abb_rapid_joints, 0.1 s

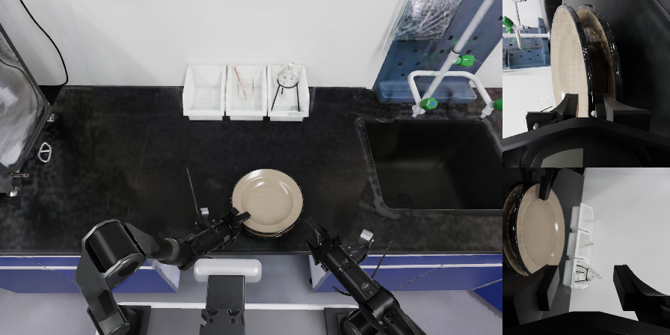R joints 32 30 -6 -5 -9 95, 196 -175 218, 82 54 -19, 15 10 98, 60. L joints -48 107 -30 -1 -51 -90, 283 -7 81, 63 -69 -37, -25 27 -93, 17. Camera -93 -26 927, 56 0 -83, 2 -100 1
T_ROB_R: MoveAbsJ [32.3,29.9,-5.8,-5.5,-8.7,95.2], vmax, fine, tool0;
T_ROB_R: g_MoveTo 59.7;
T_ROB_L: MoveAbsJ [-48.3,107.4,-29.6,-0.5,-51.1,-89.6], vmax, fine, tool0;
T_ROB_L: g_MoveTo 17.1;

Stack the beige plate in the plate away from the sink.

T_ROB_R: g_MoveTo 59.9;
T_ROB_L: MoveAbsJ [-48.3,106.7,-28.8,-0.6,-50.9,-89.3], vmax, fine, tool0;
T_ROB_L: g_MoveTo 16.8;
